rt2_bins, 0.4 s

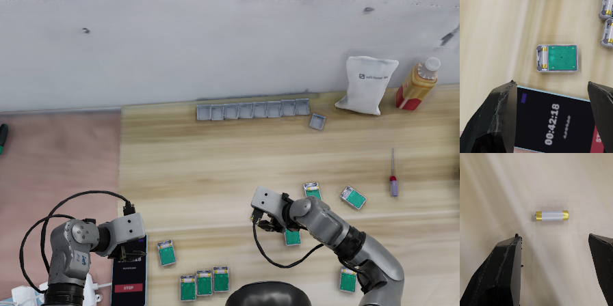R 301 -29 37, 23 50 -83, 91 -42 -1, 45. L 237 245 107, 11 -55 -83, -98 -22 2, 50. Camera 40 53 1021, 40 -1 -92, -5 -100 -1

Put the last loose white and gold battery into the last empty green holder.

0 132 138 119 130 128 131 110 128 128 128 128 128 128 96
